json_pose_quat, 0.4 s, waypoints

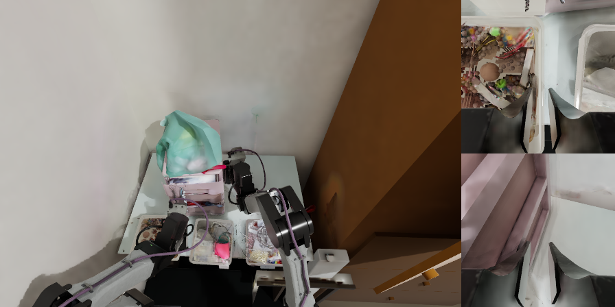R 530 6 82, 90 39 -20, 37 -92 -13, 22. L 245 157 30, 69 1 -73, 0 -100 -2, 19. Camera -92 -40 868, 67 3 -74, 4 -100 -1
{"right": {"position": [0.530, 0.006, 0.082], "rotation": [0.171, -0.766, -0.109, -0.610], "gripper": 0.022}, "left": {"position": [0.245, 0.157, 0.030], "rotation": [0.008, -0.929, 0.001, -0.370], "gripper": 0.019}}

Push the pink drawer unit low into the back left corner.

{"right": {"position": [0.528, 0.006, 0.082], "rotation": [0.171, -0.766, -0.109, -0.609], "gripper": 0.025}, "left": {"position": [0.245, 0.157, 0.080], "rotation": [0.002, -0.926, 0.000, -0.377], "gripper": 0.020}}
